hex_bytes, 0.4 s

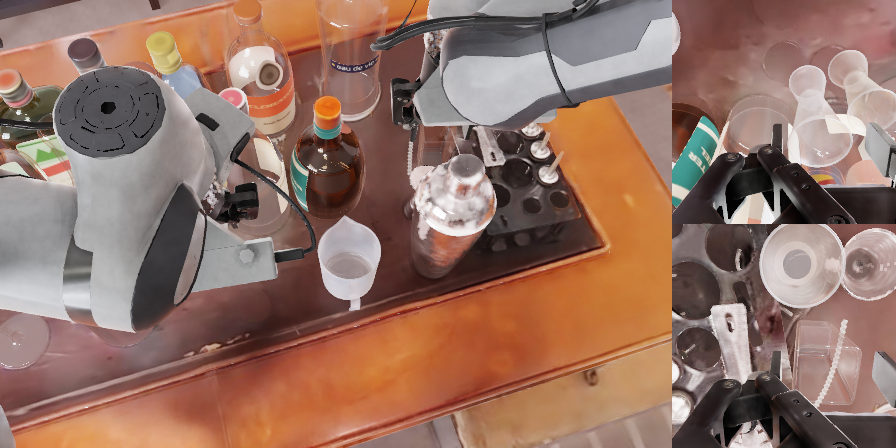R 134 670 443, 0 100 -2, -100 0 -5, 67. L -155 651 304, -3 98 22, -99 0 -16, 62. Camera 761, 0 91 42, 100 0 0

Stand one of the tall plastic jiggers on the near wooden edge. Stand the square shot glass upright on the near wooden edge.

7F97FE7FC80880C7FEBB87F380480380280B809CB5
